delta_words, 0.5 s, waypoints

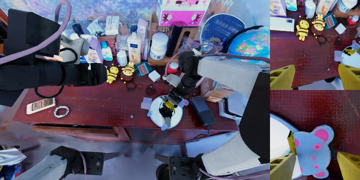R 207 533 246, -3 100 -2, 71 4 70, 67. L -146 316 226, 29 80 53, 96 -26 -13, 70. Camera 556, -2 88 47, 100 2 0

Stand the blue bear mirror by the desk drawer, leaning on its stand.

R right 1 down 10 near 3 tipnear 1 close 3 L right 0 open 1
